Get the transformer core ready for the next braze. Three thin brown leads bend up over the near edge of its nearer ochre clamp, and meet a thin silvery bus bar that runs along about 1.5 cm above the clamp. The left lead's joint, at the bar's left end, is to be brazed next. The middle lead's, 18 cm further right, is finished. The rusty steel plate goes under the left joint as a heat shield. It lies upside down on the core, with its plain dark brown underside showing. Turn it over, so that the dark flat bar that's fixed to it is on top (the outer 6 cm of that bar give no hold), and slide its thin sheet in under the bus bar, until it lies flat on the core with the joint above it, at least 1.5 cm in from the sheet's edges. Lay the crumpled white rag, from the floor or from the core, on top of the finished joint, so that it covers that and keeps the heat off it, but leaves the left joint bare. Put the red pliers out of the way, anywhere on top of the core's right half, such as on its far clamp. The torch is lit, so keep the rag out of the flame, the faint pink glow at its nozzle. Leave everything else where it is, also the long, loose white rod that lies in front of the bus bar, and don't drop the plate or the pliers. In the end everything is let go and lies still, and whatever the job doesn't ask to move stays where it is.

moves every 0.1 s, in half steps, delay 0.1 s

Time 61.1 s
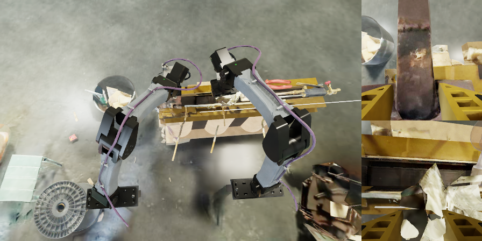C571 R543692346504597524598492516035 L485707361488585551599509507042

R492560506 L504530480
R491560503 L502524486
R489558503 L502520494
R487556500 L499516497
R490552499 L499514497
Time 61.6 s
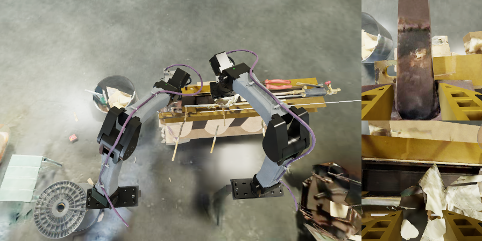C571 R543697347503596526598492516035 L486712359489585551599510505042

R490554497 L496520494
R491558495495500496490 L494524492
R490564492493500496490 L494528492
R488566492493500496490 L495530490
R488564492493500496490 L494528492
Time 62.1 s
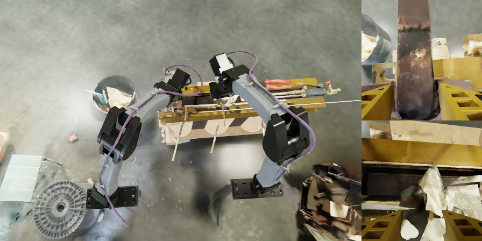C571 R542698348503596528599493515035 L486713359490585552599509506042

R490562491491500495490 L495524490
R493558489491500495490 L494520492
R493556489491500495490 L494518492
R493556489491500495490 L493518489
R493556489491500495490 L493518489
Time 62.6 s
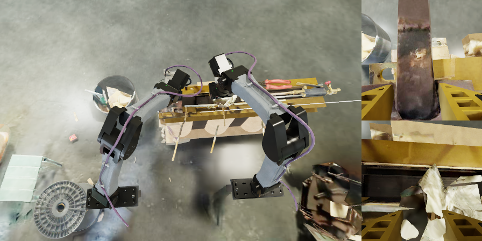C571 R542699348502596529599493515035 L486714359490585552599509506042

R496548488491500495490 L494514492
R498528493 L497506495
R501510496 L496506494
R502510494 L496506494
R502508494 L496504494
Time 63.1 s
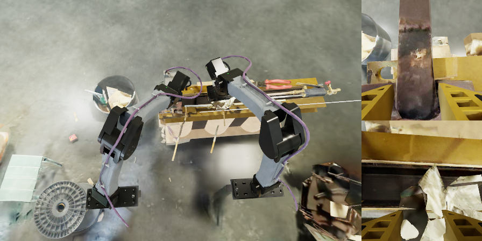C571 R541705348504596526599492515035 L486715359489584553599509507041

R502508494 L496504492
R502508494 L496506492
R502508494 L496504492
R502506494 L496504494
R502506494 L496504492
R502506494 L496504494
R502506494 L496504494
R502506494 L496506494
R502506494 L496504494
R501506496 L496504494
R501506496 L496504494
R501504496 L496504494
R501504496 L496504494
R501504496 L496504494
R501504496 L497504495
R501504496 L497504495
R501504496 L499502496
R501504496 L499502496
R501504496 L499502496
R501504496 L499502497
R501504496 L499502497
R501504496 L499502496
R501504496 L499502496
R501504496 L499502497
R501504496
R501504496
R501504496 L501502496
R501504496 L501502496
R501504496
R501504496
R501504496
R501504496
R501504496
R501504496
R501504496
R501504496
R501504496
R501504496
R502504494
R502504494
R502502494
R502502494
R502502494498500499540
R500504494498500499540
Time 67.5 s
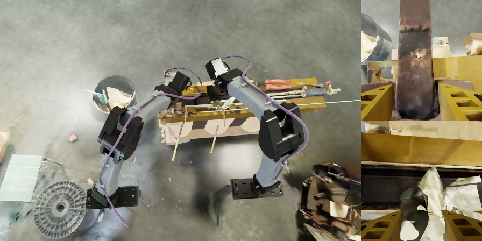C571 R541705348504596527599492515037 L486715359488583554599509507041

R502502494498500499540
R497486503502500501522
R501484504503500503517
R501484504503500503507
R499484508
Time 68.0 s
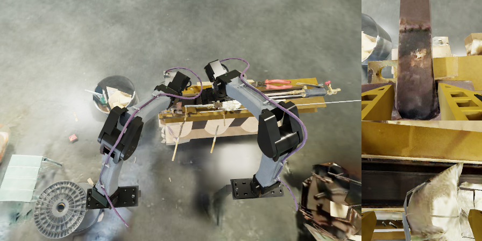C571 R541708346505597524598491516092 L486715359488583554599509507041

R498484508
R498484508
R496454507
R496424507
R495410509
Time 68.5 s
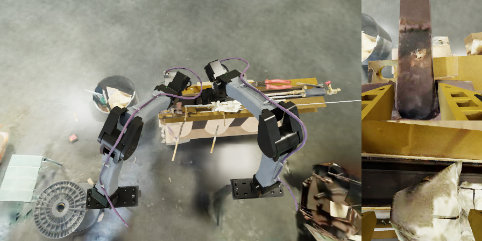C571 R541707346506597523598491516092 L486715359488584554599509507041

R504394506510502503500 L504502501
R517388493511502506500 L510500501
R520400490511502506500 L512500502
R535408482514504509500 L522500505
R550418476516508509500 L531500508
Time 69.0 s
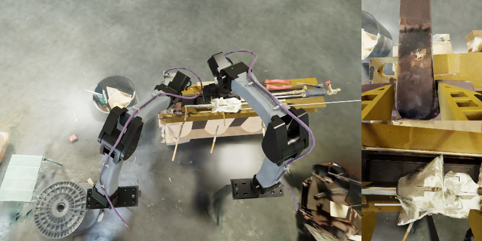C571 R542694343504597522598492516092 L486715358488585552599510507041

R562426464515508511500 L540500513505502497490
R547448471510504508500 L541502517508502496490
R542454474511502506500 L548502520510502495490
R535462476509500505500 L556502521510502495490
R541464471508502507500 L562502522511504493490
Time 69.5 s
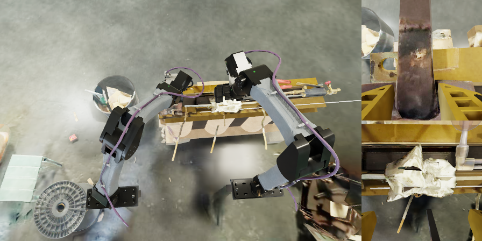C571 R552684336501597526599496510092 L486715356485586549599513508041

R538458479513502506500 L562504522513504494490
R531462483513502506500 L553504524513504494490
R521470488511500504500 L549502524513504492490
R514480496508498502500 L553502526511504491490
R508486502508498502500 L558502528514504490490
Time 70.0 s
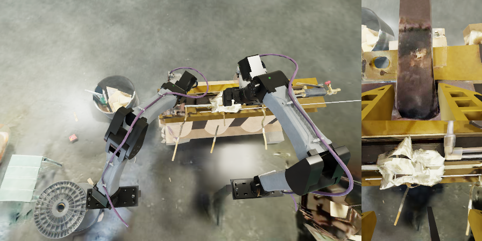C571 R558679331499596528600499507092 L489715356483586549599515507041

R504486506508498501500 L565502527514504490490
R504486506508498501500 L569504527514502488490
R504486508508498501500 L573504528515502486490
R504486508508498501500 L575506527514502483490
R504486508508498501500 L574506526514504482490
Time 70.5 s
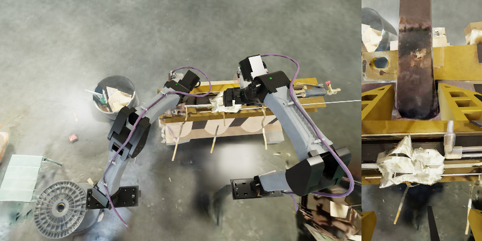C571 R558679331499596527600499508092 L490715356479586547598519507041

R504488508508500501500 L572506526515504480490
R502494507 L572506526518504478490
R499498508 L572506526518504478490
R498500508 L572506526518502478490
R498500508 L572508526518504478490
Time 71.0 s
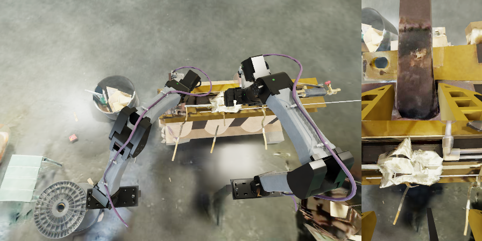C571 R559678331498596530600499508092 L490715356479586547598521507041

R498500506 L567506526516502478490
L565506526516502478490
L565506526516502478490
L565506526516502478490
L565506526516502478490
L565506526516502478490
L565506526516502478490
L565506526516502478490
L565506526516502478490
L565506526516502478490
L565506526516502478490
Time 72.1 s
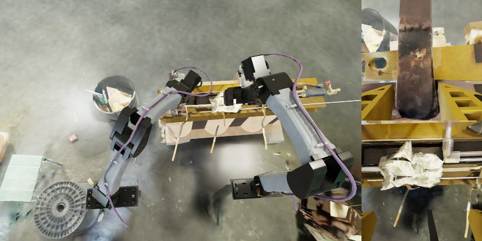C571 R559677332498595531600500508092 L491714356478586547598521507041

L500500500500500500490
R500500500
L504500501
L506500502
L501500503506500494490
L498498506512498489490
L496498507516498484490
L494498511516498482490
L495498522513500485490
L494496530511500491490
L494496530510500495490
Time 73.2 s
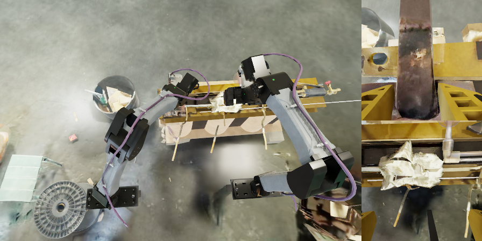C571 R559677332498595531600500508092 L490715355483585550598515509040

L500496527510502495490
L500496527510502495490
L500496527510502495490
L500496527510502495490
L500496527510502495490
L498496525508502494490
L498496525508502496490
L498496525508500496490
L498496525508500494490
L499496523508500496490
L499496523509500497490
L500496519509500497490
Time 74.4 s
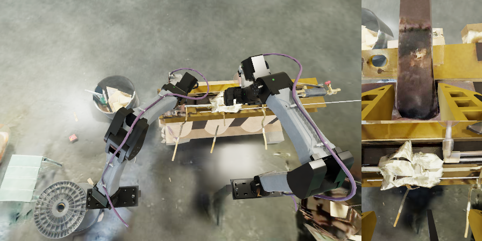C571 R559677332498595531600500508092 L490715356484585550599514508040

L501496517508498496490
L500496513507498498490
L500496513507498498490
L500496513507498498490
L500496513507498498490
L500496513507498498490
L500496513507498498490
L500496513507498498490
L500496513507498498490
L500496513507498498490
L500496513507498498490
L498492506506498500490
L497490501506496500490
L496490499506496500490
L494488500506496500490
